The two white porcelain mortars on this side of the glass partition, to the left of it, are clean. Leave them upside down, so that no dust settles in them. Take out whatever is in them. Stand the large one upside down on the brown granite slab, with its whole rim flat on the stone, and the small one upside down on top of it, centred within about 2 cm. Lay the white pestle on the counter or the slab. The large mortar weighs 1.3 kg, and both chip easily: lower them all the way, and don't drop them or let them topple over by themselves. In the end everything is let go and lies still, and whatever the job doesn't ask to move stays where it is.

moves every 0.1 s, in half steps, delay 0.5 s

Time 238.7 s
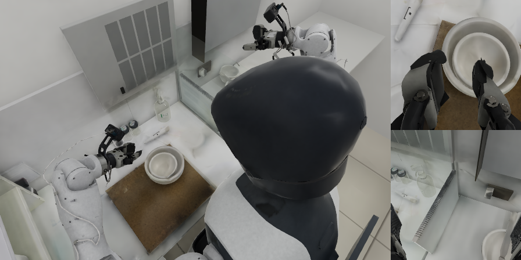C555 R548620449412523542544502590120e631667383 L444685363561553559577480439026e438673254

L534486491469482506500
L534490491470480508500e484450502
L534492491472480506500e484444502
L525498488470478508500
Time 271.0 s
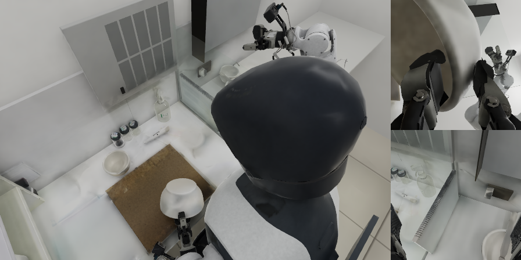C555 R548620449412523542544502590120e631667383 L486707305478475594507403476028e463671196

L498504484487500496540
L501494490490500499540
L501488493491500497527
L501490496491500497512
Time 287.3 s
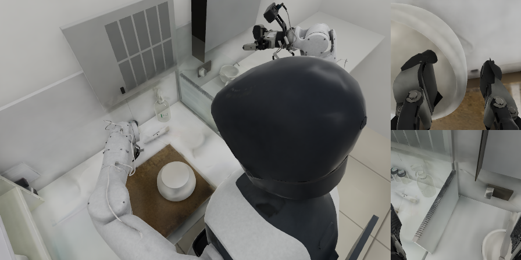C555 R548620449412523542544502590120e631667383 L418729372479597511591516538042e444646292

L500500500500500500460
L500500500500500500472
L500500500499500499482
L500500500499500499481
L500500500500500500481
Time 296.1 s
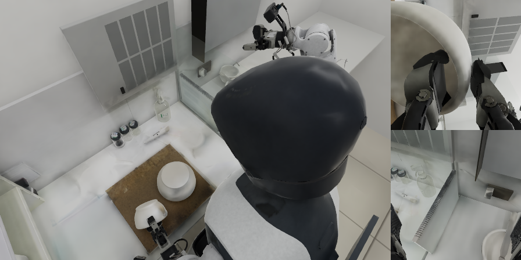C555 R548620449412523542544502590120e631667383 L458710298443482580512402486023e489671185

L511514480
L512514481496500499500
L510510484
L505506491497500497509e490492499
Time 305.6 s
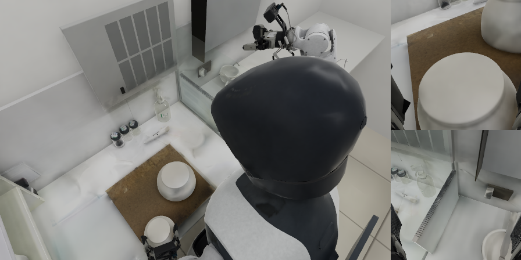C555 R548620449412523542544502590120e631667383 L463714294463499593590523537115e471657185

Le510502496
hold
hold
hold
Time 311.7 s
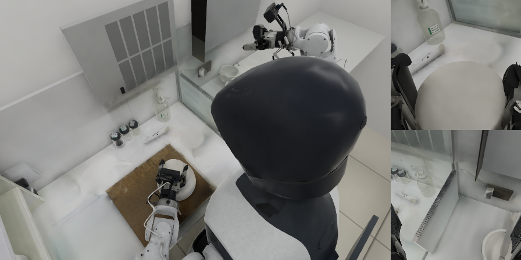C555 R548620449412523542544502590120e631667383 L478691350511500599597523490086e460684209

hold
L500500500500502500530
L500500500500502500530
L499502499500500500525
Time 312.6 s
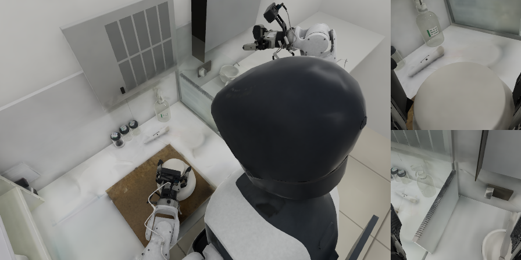C555 R548620449412523542544502590120e631667383 L478691350511499599597523489114e460684210

L498500493
L497500480
L496498466
L495498448
L494500436
L498502451
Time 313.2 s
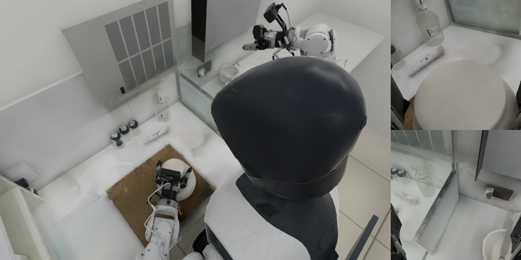C555 R548620449412523542544502590120e631667383 L478692350511499599597523489115e460682208

L499502460
L498498462
L498500465
L499500472
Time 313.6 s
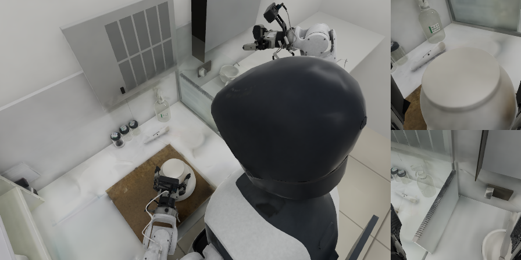C555 R548620449412523542544502590120e631667383 L477691340511498599597523489115e458675203

L500500477
L501500484
L500498489
L500496489
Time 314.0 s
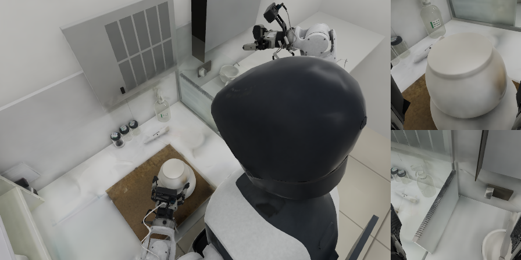C555 R548620449412523542544502590120e631667383 L476691332511499599597523489115e456664198

L500498489
L501498487
L498498487
L501498493
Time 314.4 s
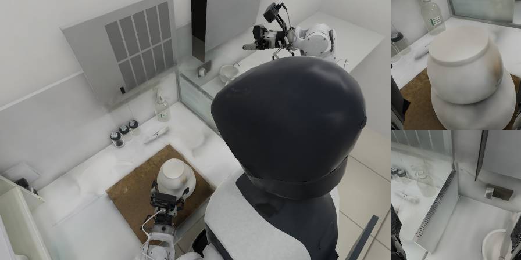C555 R548620449412523542544502590120e631667383 L476692329511499599597523489115e454658196

hold
hold
hold
hold
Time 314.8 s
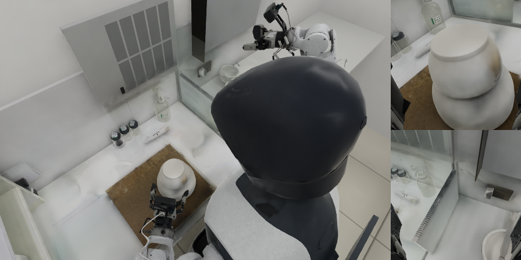C555 R548620449412523542544502590120e631667383 L475691326511499599597523489115e453655196

hold
hold
hold
hold
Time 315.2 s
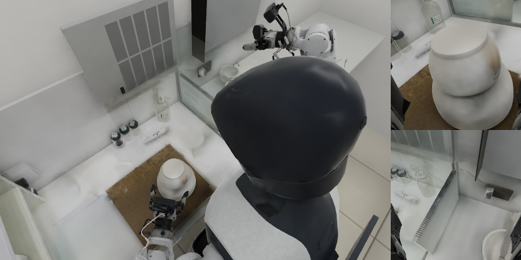C555 R548620449412523542544502590120e631667383 L475691326511499599597523489115e452654196

hold
hold
hold
hold
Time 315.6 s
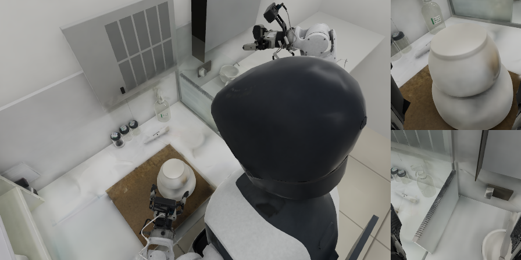C555 R548620449412523542544502590120e631667383 L475691326511499599597523489115e452654196

hold
hold
hold
hold
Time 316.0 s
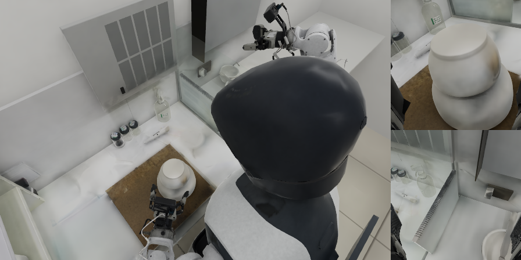C555 R548620449412523542544502590120e631667383 L476691326511499599597523489115e452654196

hold
hold
hold
hold
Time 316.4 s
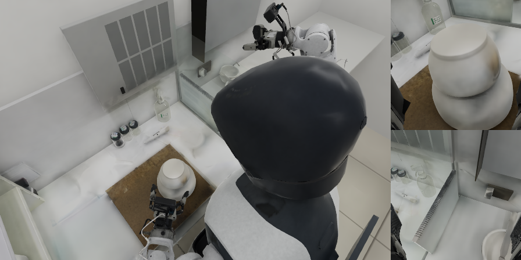C555 R548620449412523542544502590120e631667383 L476691326511499599597523489115e452654196

done
